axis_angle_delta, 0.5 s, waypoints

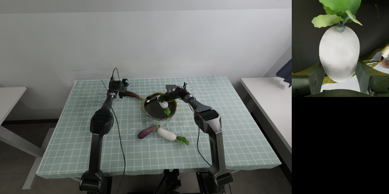R 536 -94 51, 40 41 -82, -28 91 31, 51. L 621 187 84, 57 -14 -81, -79 19 -58, 56. Camera -99 53 855, 64 -2 -77, -4 -100 0

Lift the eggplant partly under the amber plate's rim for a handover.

right position: 0.0 0.0 0.0; gripper: 4.6
left position: -0.2 0.4 -0.9; rotation: 0.51 0.86 0.03 1.5; gripper: 5.7
